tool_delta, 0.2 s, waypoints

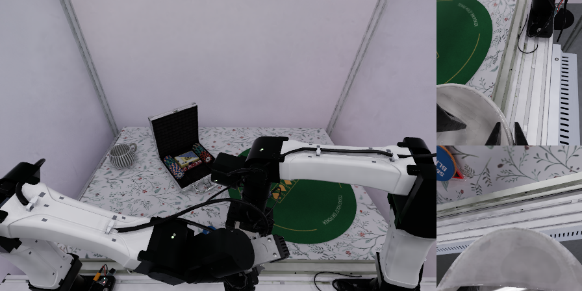R 64 506 239, -12 95 -28, 97 5 -25, 56. L 90 504 179, 72 66 22, 19 11 -97, 12. Camera 656, 0 64 77, 100 0 0

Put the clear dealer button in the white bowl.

R500501498500500500489 L500500500500500500488
